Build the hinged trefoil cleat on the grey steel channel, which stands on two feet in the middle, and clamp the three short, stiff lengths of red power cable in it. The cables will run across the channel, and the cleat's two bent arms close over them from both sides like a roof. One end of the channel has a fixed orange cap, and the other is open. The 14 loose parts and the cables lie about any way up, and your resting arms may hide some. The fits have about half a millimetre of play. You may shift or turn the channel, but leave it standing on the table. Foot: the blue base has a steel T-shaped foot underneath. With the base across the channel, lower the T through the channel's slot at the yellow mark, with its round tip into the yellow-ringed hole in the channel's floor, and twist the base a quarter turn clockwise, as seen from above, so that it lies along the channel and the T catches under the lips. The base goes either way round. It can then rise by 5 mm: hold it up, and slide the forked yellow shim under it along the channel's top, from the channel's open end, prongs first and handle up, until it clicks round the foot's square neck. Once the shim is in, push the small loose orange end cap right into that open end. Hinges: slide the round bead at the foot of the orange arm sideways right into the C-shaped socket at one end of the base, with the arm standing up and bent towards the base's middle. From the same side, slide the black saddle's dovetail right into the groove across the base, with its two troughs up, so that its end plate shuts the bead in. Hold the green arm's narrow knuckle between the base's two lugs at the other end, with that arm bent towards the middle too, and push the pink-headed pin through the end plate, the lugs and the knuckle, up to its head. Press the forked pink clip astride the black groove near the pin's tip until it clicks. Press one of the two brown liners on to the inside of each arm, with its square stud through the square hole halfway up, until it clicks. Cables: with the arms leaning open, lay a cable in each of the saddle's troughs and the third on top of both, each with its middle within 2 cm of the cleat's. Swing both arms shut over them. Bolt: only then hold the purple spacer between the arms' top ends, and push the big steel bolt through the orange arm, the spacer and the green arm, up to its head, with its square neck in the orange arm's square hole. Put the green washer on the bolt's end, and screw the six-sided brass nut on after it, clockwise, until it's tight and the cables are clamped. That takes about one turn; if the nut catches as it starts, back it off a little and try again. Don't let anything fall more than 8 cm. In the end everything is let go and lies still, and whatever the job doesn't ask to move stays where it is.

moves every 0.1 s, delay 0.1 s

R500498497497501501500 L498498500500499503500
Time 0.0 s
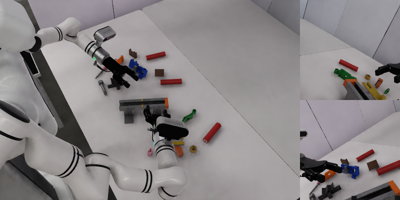C554 R506699388490533594593538497063e467648309 L484699418576530442454462420064e394651425

R499496493494502502500 L496496501501498506500
R496494488490503503500 L493495500502498509500
R495493485487504505500 L491494499502497512500
R496491483486506505500 L489491500503495514500e484506489
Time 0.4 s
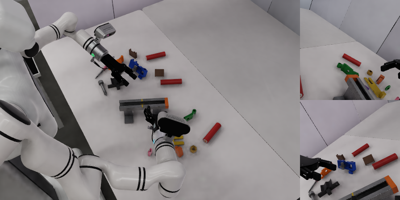C554 R507696384493545589590542486063e461651308 L482697419573542446464457417064e391653421

R496491481485507505500e487505489 L488490500503495515500e483504494
R497491480484507504500e493503485 L487490504504494515500
R500490476484508504500 L487491506505494516500
R500490477484508503500 L488489502505494515500
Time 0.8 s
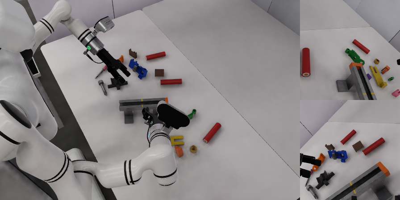C554 R505692376497564577582545465063e458652306 L476693419565561455483453413064e388654420

R499489479483507503500 L489488501505493514500e496498513
R499487480484508503500e516493489 L490488501505493514500e497496520
R500487481484508502500e520491486 L487490508506493514500
R501488477484508501500 L488489507507493514500
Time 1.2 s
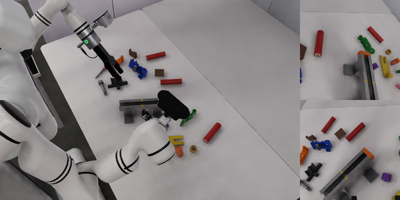C554 R504687368501580559573540445063e463650304 L471689420554577465504456410064e390652424

R502487478484509500500 L489488503507493514500
R501486480484509500500 L490487502507493513500e518486524
R500486481485509500500e529482499 L490487503507492513500e519483527
R501486482485510500500e529480498 L489488507508492513500
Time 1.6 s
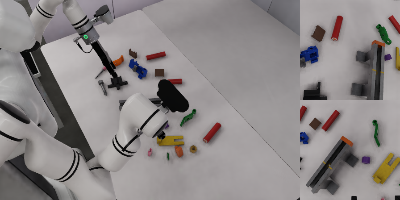C554 R503683359506592539562527426063e472645305 L465684420539589478526467409064e398648430

R503486479485510499500 L490487506508492512500
R502486483487508498500 L490486503508492512500
R502488486489506498500 L490487502508492512500e524471524
R504493490494503498500 L493490503506494509500e516472527
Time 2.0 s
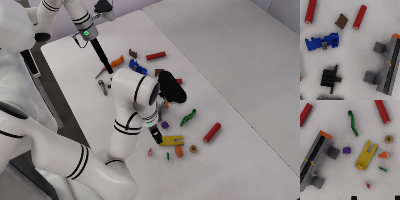C554 R503678352510598519550512414063e482637303 L460680421523597492544482412064e408640436

R504496496 L496492508505496505500
Re509488487 L497493505504496504500
Re510485484 L497496501503498504500e507484513
R503499497 L499497502
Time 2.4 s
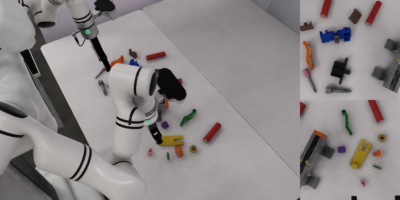C554 R503677351511598518550510414063e486633300 L458678422516599498550490414064e412633442

R502500498 L501498502
R498501500
hold
hold
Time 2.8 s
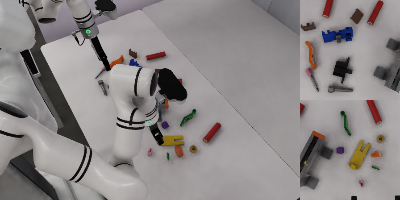C554 R503677351511598518550510414063e486632299 L458677423516599499549491414064e413631444

hold
hold
hold
hold
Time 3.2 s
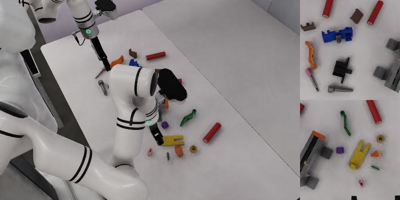C554 R504677351511598518550510414063e486631300 L458677423516599499549491414064e412631444

R497504507499502500500 L497500505
R495508515499504500500 L495500510
R492511526499504499491 L492500516
R491514531499506499491e504496520 L489500518e480491524
R492510526500504499494e507492511 L491501514e482487524
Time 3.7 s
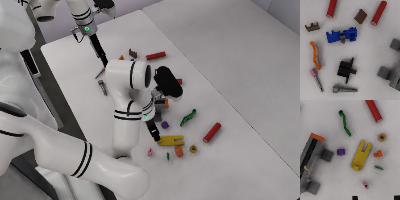C554 R500683359513598514542507410056e486632305 L456677427516599498549490413064e409630448

R495509524500504498500 L493500515
R493513527499506498500 L493499515
R489514532499505499500 L492500514
R489514533499506499500e497498530 L495500508e487487516
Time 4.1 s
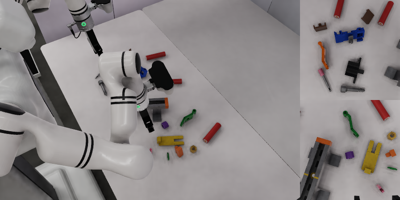C554 R498688368517598511534505406055e486632314 L453677433516599499549491414064e404626454

R488514534500506499500e496497530 L499500503e490483516
R490513533500505498500 L500498504
R489514532499506498500 L500499502
R488515533499506498500
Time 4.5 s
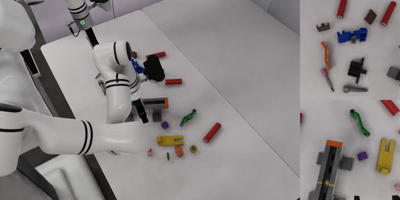C554 R495695381520598507523503403055e483631326 L452677434516599499550491414064e401622458

R487514533499505498500 Le495487509
R487514532499505498500e489491531 Le495484511
R488512529500505498500e491489528 L501498503
R492509525500503499500
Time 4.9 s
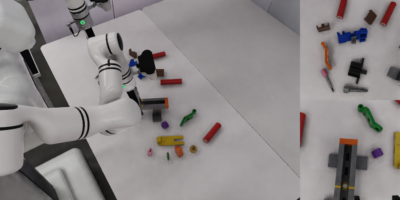C554 R491700391523597504514501401055e479630336 L452677434516599499550491414064e400620460

R493508520500503499500 L500501498
R495503512 Le496489507
R495502510500501499500e499490510 Le496488508
R497504510e500487512 L500499502
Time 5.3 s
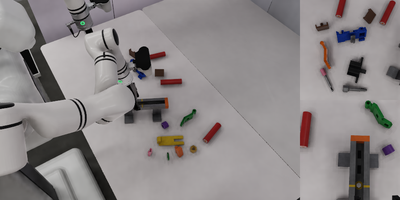C554 R488704398524597503509500400055e475627344 L452677434516599499549491413064e400618461

R498502511500501499500
R499502508
R496502508500501499500
R496502508
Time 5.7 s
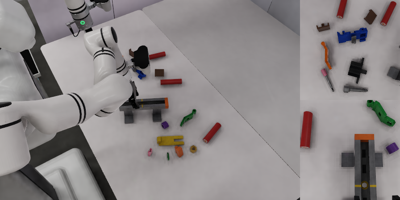C554 R488705400525597502507500400055e475624347 L452677434516599499550491414064e400617462

R496502509500501500500e498489510
R497502508e499487510 Le498494504
R500499506 Le498494504
R501499502
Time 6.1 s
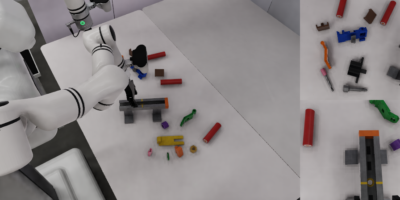C554 R487706403525597501506500400055e473622350 L452678434516599499550491414064e400616462

hold
hold
R506506501
R512514502
R513518501
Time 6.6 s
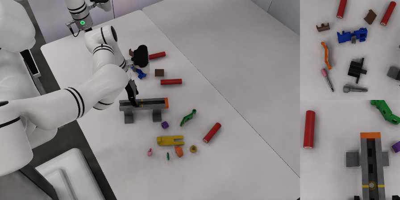C554 R489708404525597502506500400055e473622350 L452677434516599499549491414064e399616462

R509518501500500499500
R507515500
R504513500e498497504
R503512500e498496504
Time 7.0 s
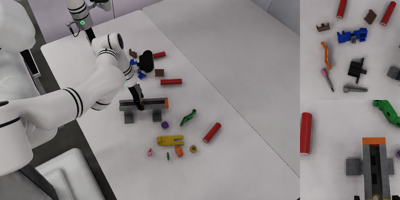C554 R493715404526597502506500400055e471623351 L452677434516599499550491414064e399615462

R502507503
R502506501
R499506501
R500506501500500500491
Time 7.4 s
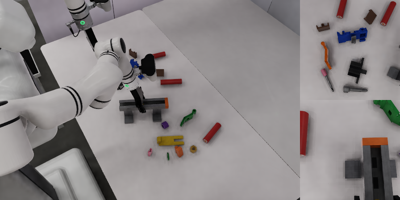C554 R495718404526596502505500400055e471622352 L452677434516599499550491414064e399615462

R500506501500499500491
R499505501500499500495
R499503501500500500493
R499502501500500500494e500494504
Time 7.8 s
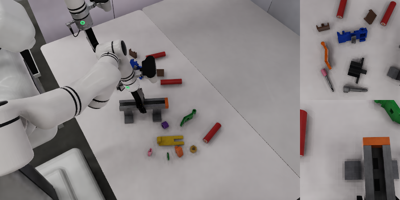C554 R495720404526596502505500400045e469623352 L452677434516599499550491414064e399615462

R498501501500499500485e501494503
R500498502500500500487
R501498502500500500489
R501498502500500500489
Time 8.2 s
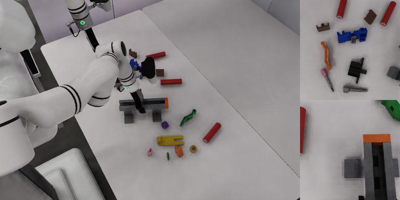C554 R494721404525597501505500400041e469621353 L452677434516599499550491414064e399615462

R502498501500499499489
R502498501
R502499501
R504499500
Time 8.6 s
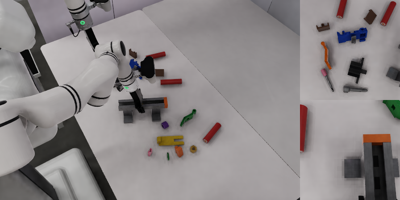C554 R494721404526597501506500400041e469621353 L452677434516599499550491414064e399615462

R502498500
R502499501
hold
hold
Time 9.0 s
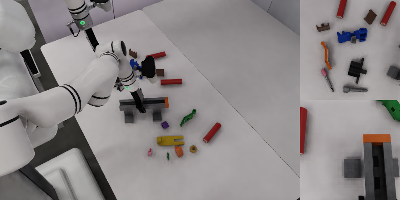C554 R495721403526596501505500400041e469621353 L452677434516599499550491414064e399615462

R497500501
R498500501
hold
hold
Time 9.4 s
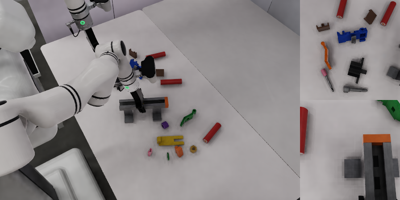C554 R495721404526597502506500400041e469621353 L452677434516599499550491414064e399615462

hold
hold
R499494500
R499488500500499500490
R500485500500494501490
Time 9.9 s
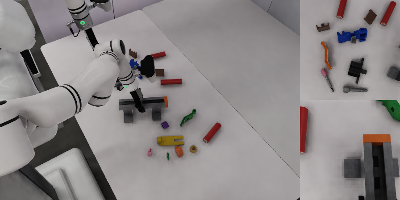C554 R493719405526597502508500400041e471621352 L452677434516599499550491414064e399615462

R500484498499489501490
R498487497499486502490
R496491498499483502490
R495494498499483502490
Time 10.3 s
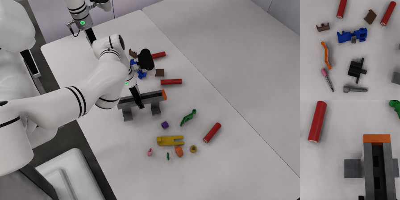C554 R492713405524597506527499404041e476619349 L452677434516599499550491414064e399615462

R495495498499483502490e514492491
R494496499500483502490e513492490
R495495501501483502490
R494497502501483502490
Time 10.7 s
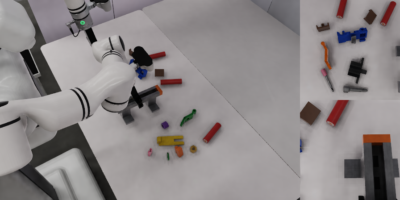C554 R489711404519598511556499417041e482616345 L452677434516599499550491414064e399615462

R493499500501483502490
R493500500501483501490
R493500502502483501490
R492502502502482501490
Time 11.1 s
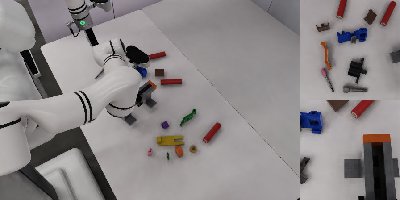C554 R486711404515598516577499436041e485616341 L452677434516599499550491414064e399615462

R492503501502483501490
R491504501502483501490
R491505502502483501490
R491507503503483501490
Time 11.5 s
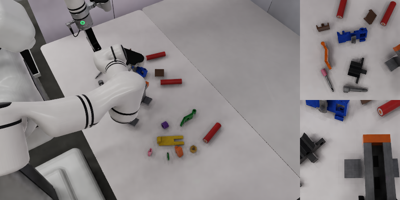C554 R483713404510597520592499460041e487617338 L452677434516599499550491414064e399615462

R491508503503484501490
R494505502502492501490
R495505503502497501490e498508495
R495506504502497501490e498509495
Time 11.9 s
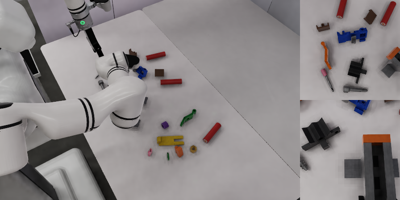C554 R482716404508597523597498476041e487618336 L452677434516599499550491414064e399615462

R494506504502498502490
R493504504502499502490
R495504504
R495504504
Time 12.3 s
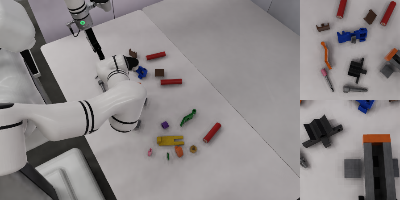C554 R481719404507597524598498478041e487620335 L452677434516599499550491414064e399615462

R496503504
R495502504
R495501504
R495502503
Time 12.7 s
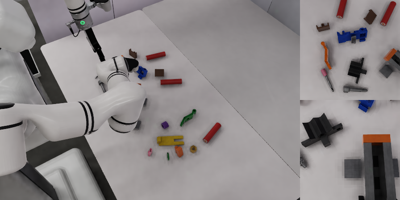C554 R481720404508597524598498478041e486621335 L452677434516599499550491414064e399615462

R496502504
R496501504
R495499504
R495499504
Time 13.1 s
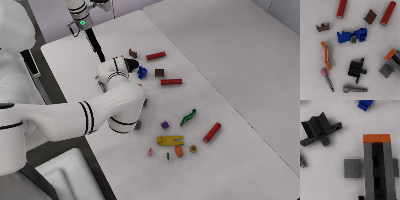C554 R482720404508597524598498478041e486621335 L452677434516599499550491414064e399615462

R495499504
R496499503
R497499502
R498500502
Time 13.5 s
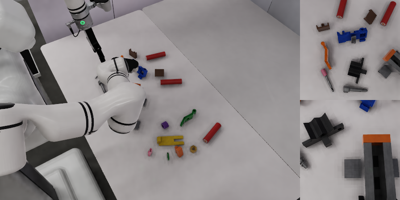C554 R481720404507597525597499478041e486622335 L452677434516599499550491414064e399615462

hold
hold
hold
hold
R500500500500500500514 L505507504502498498500
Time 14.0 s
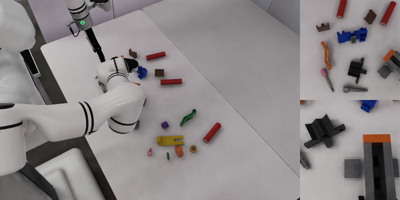C554 R480720405506597525597499478041e486622335 L452677434516599499550491414064e399616462

R500500500500500500509 L510515507504497496500
R500502496499500500505 L514523509506496494465
R501503493 L517527510507495493465
R501503495 L514523507506496495478
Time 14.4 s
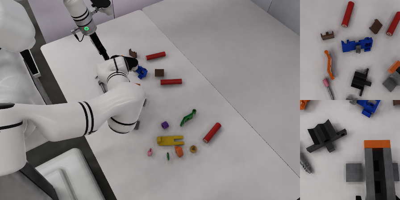C554 R480719406506596527597500478050e486621335 L457684438523597508554494416042e398619461

R501501496 L515523506506496495495
R500499497 L518527509507495493500
R500497498 L518529510507495493500
R500498498 L510518505503497496500
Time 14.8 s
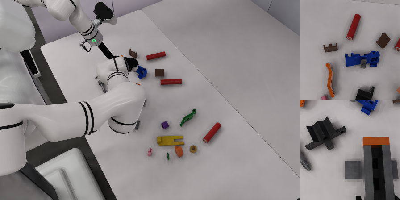C554 R480719405506596526598500478050e486621334 L465696443532592521559498420029e397627457

R500494497 L510518505503497496500e496517488
R500489496 L516525511506496494500e496522484
R501487496 L516530509507495493500
R499482489501500497500 L517529508507495493500
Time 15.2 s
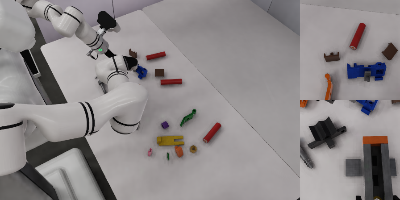C554 R480716403506597526597500478050e488619333 L472705447538587531564499423029e396634451

R497476482503501494500 L517529508506496493500
R500486486501500495500 L510518504503497496500
R500489484501500494500 L501507500e508492505
R498486481503501493500 Le510486511
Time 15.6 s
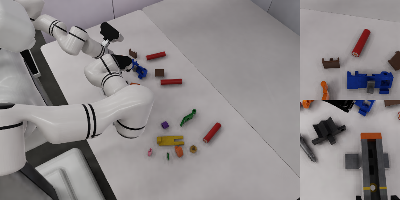C554 R478708398514595528597493476050e491617329 L475713448542583536567499426029e397638447

R496487481503500494500 L502497504
R500490484502501494500 L501498502
R499492487502501495500
R498493489502500497500 Le508488508
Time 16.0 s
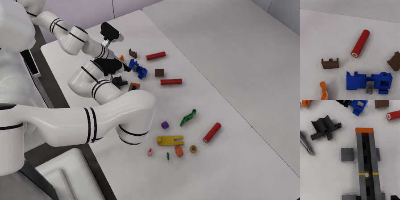C554 R477704391522592532596486474050e493617325 L476712450542583537567499426029e399635450

R499495491501500497500 Le510486509
R500496492 L503497504
R498496494501500498500
R498496494e498506496
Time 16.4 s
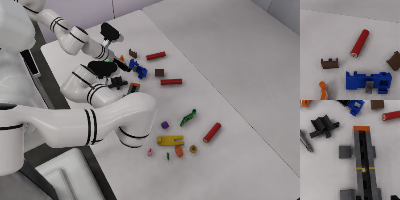C554 R476701388525591534595484474050e493618324 L476712449542583537567499425029e401632451

R499496494500501498500 Le508488507
R498497495501501498500 Le509486507
R498499498 L502498502
R499501498
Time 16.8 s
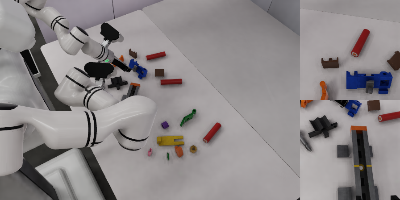C554 R476700387527590534595481474050e492619323 L476712450542583537567500426029e402630452

hold
hold
hold
hold
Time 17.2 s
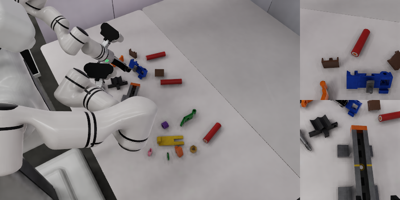C554 R476700386527590534595481474050e492619323 L476712449542583537567500426029e403630452

hold
hold
hold
L505505505
L510510511
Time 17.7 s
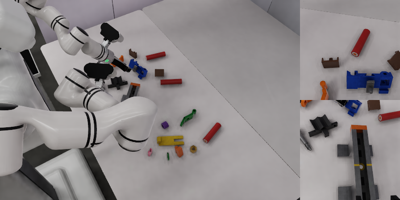C554 R476700386527590534595481473050e492619323 L477713451542583537567500426029e403630452

L512513512
L512513509501500499500
L510511506
L507510503e508496498
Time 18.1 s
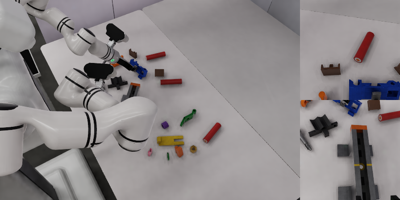C554 R476700386527590534595481473050e492619323 L481718456542582539568500426029e405630451

L506509502e509495499
L506506503
L505505503
L503505499
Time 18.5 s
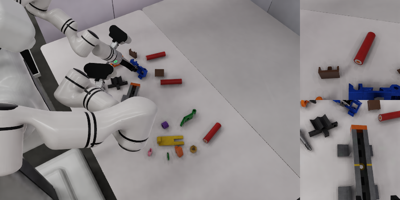C554 R476700386527590534595481473050e492619323 L483721458542582539567500426029e407629450

L502505499499501500491
L502506499499501500491
L501505500500500501494e506496499
L501504499500500501493e507495499
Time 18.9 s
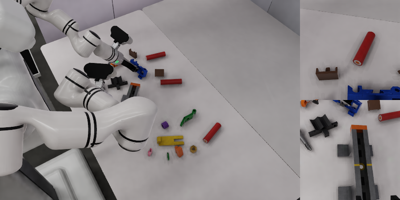C554 R476700386527590534595481473050e492619323 L484723458542582538567500426021e407629450

L504501499500501500494
L501501500500500500488
L500501499500500500491
L500501499500500500492
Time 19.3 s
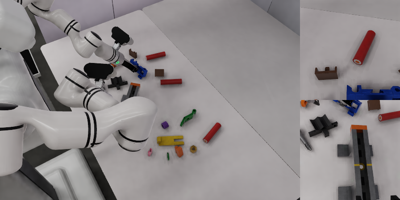C554 R476700386527590534595481473050e492619323 L484723458542582538567500426015e409628449

L500501499500500500492
L500501499500500500492
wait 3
R503495501500497501500 L499493499
R505491501501493502500 L499485498
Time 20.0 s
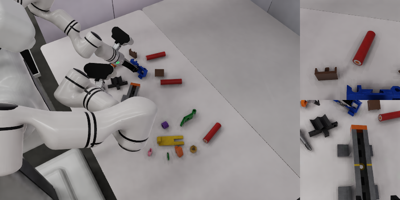C554 R475700386526590534595482476050e494617321 L484723457542583538567500426015e409627451

R511484502503490502500 L503475495496503499490
R514480501504487502500 L505471492493505499490
R519477502505486502500 L505468488490507498490
R520475501505485502500 L506467482487509497490
